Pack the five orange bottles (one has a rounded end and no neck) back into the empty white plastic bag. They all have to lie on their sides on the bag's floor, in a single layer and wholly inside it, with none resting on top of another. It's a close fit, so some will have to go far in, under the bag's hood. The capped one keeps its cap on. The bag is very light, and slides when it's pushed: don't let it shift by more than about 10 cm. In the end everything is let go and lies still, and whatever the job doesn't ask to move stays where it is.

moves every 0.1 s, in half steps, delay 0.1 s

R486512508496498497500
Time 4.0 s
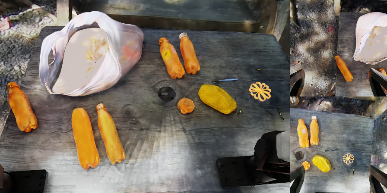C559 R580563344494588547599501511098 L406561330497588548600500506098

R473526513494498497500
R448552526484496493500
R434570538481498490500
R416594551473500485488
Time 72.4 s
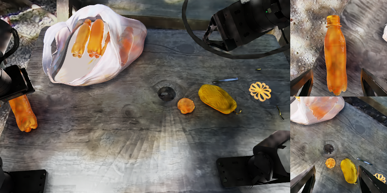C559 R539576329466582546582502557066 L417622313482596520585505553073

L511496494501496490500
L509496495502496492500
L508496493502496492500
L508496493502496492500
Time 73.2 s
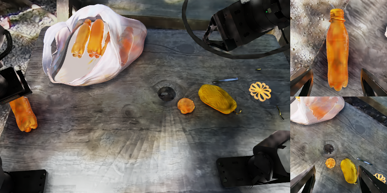C559 R539576329466582546582502557066 L418622311486597519584501555073

hold
hold
hold
hold
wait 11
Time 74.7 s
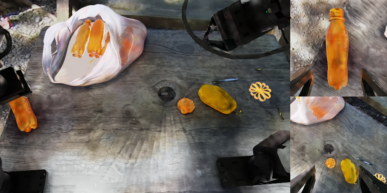C559 R539576329466582546582502557066 L418622311487597519583501555073

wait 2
L503520496
L503540494
L507568487500500500496
L508590473494500501500
L508586468492500502495
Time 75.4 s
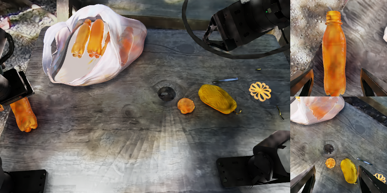C559 R539576329466582546582502557066 L418626313487596523583498555071

L508576468489500501500
L503552473490500503493
L501536477492500502494
L501524481494500501491
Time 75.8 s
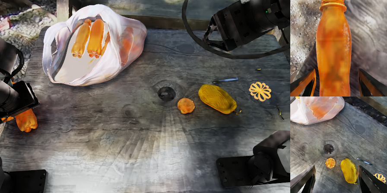C559 R539576329466582546582502557066 L419635311487597522583499555064

L502522483494500501493
L502520483494500501490
L502520483494500501493
L501516486495500503476
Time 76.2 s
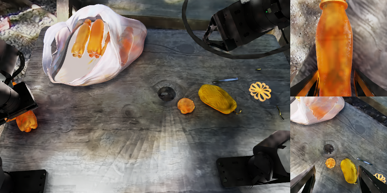C559 R539576329466582546582502557066 L419636310487597521583499555052

L500510491496500502479
L500506496498500501484
L500506496498500501485
L505492493500510504486
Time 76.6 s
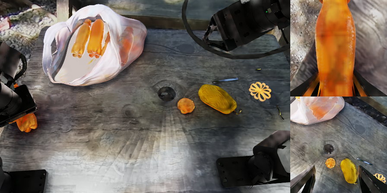C559 R539576329466582546582502557066 L419637309486597520584500555044

L509480491502520508490
L518458490508534510490
L522438495514544513490
L532416505520558516490
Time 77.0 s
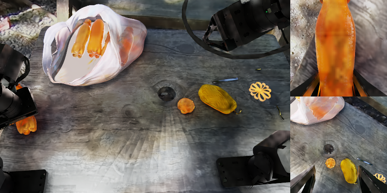C559 R539576329466582546582502557066 L421635307486597521587502549044

L539402517525568520490
L552398544529576520490
L560402563528580519490
L559422582521582522490
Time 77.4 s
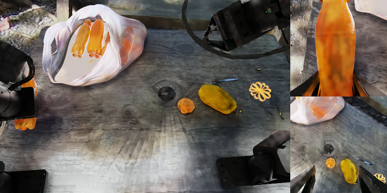C559 R539576329466582546582502557066 L428624308488593535598506518044

L560434601518584524490
L556452611514582526490
L554466610508582527490
L546474600506574524490
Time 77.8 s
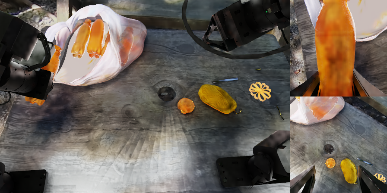C559 R539576329466582546582502557066 L438616324495588547595519476044

L540476594506566519490
L533482573506554515490
L528484560506544511490
L519482540505530504490
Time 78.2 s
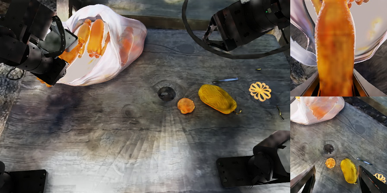C559 R539576329466582546582502557066 L444618337499588548581529450044

L513476527504520500490
L510472522507512496490
L510470522507508496490
L510470522506506494490
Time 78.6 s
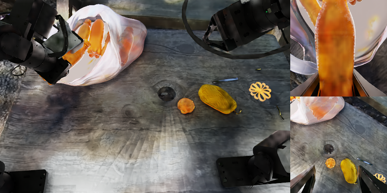C559 R539576329466582546582502557066 L445619338500588547576531442044

L507470521506504494490
L506478515504502495490
L503490505
L503496501
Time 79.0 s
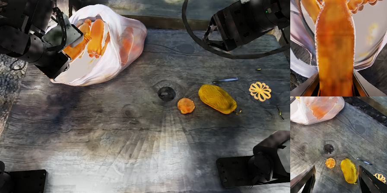C559 R539576329466582546582502557066 L446615341503587549575531442044

hold
hold
hold
hold
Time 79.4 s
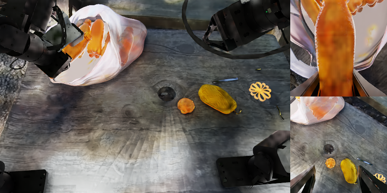C559 R539576329466582546582502557066 L446615341503587549575530442044

L507504517501510502490
L514508533505522504490
L523522547504534507490
L530532550505542509490
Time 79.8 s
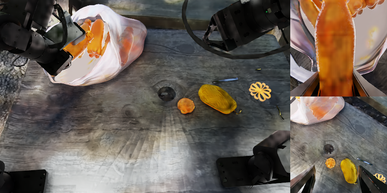C559 R539576329466582546582502557066 L447616344505587550572531438044

L528536539503544510490
L524536528500542509490
L520532519502540508490
L517528518503538505490
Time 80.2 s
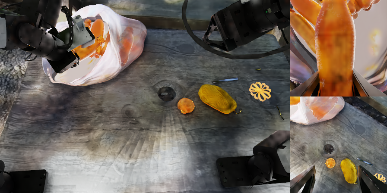C559 R539576329466582546582502557066 L451622350511587549557535426044

L513526511503536505490
L512528505503536505490
L510524501503534505490
L506526494501532506490
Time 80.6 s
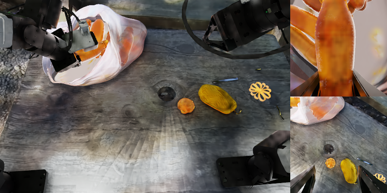C559 R539576329466582546582502557066 L452625353517586549543538418044

L503528489498532505490
L502530487498530505490
L501530486499530507490
L502530483498530508490
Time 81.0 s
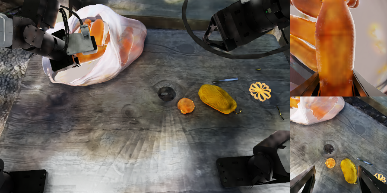C559 R539576329466582546582502557066 L452626354521586547530540414044

L501532481499528510490
L498536480497528511490
L497536481497526511490
L496536484498526513490
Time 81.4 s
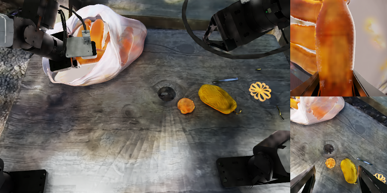C559 R539576329466582546582502557066 L452628354523586545517543411044

L499534485498524513490
L499530485498522513490
L499526487498518508490
L499522489498514505490
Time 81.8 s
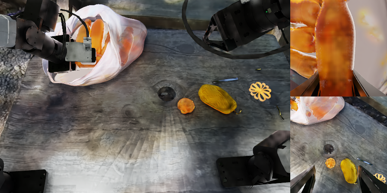C559 R539576329466582546582502557066 L452631354522587543504544410044

L499520489497508504490
L499520489496506502490
L499524489
L499526489
